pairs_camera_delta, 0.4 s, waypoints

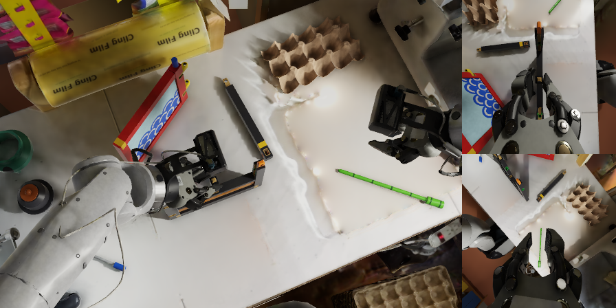R 247 -30 857, -61 5 79, 30 -91 29, 26. L -34 52 948, 65 -4 76, 36 89 -27, 14. Camera 1063, 0 -30 -95

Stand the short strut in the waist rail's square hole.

R: position x=+0 y=+0 z=+0 grip=+2 | L: position x=+1 y=+3 z=+6 rotation rx=-0.2 ry=-0.3 rz=+0.3 grip=-14
